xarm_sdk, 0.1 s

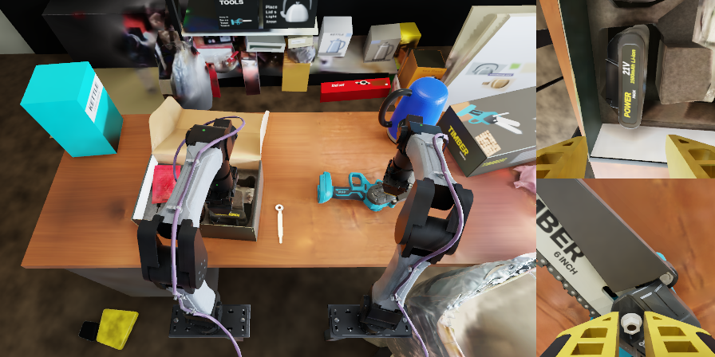R 349 -309 98, -4 -7 -100, -90 44 0, 11. L 277 167 169, -9 1 -100, 99 -9 -9, 46. Camera -83 35 923, 49 2 -87, 0 -100 -2
right.set_servo_cartesian([348.6, -309.4, 97.5, 179.8, -4.8, -116.1])
right.set_gripper_position(104)
left.set_servo_cartesian([276.5, 166.7, 169.2, -174.6, 0.0, 84.8])
left.set_gripper_position(419)

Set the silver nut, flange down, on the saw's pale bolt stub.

right.set_servo_cartesian([349.6, -308.0, 97.5, 179.9, -4.3, -115.8])
right.set_gripper_position(73)
left.set_servo_cartesian([276.5, 166.7, 169.2, -174.6, 0.0, 84.9])
left.set_gripper_position(422)
